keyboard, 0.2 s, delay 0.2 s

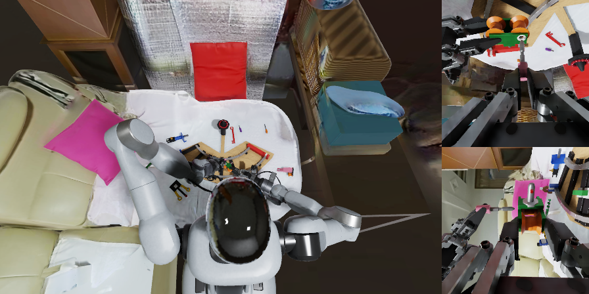R 50 1198 502, -88 1 48, 1 100 0, 30. L 15 1129 521, 48 70 53, -73 -2 68, 11. Camera 1396, 0 88 47, 100 1 0

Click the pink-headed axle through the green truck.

R> x30 L> f1 w2 k1 l1 x11
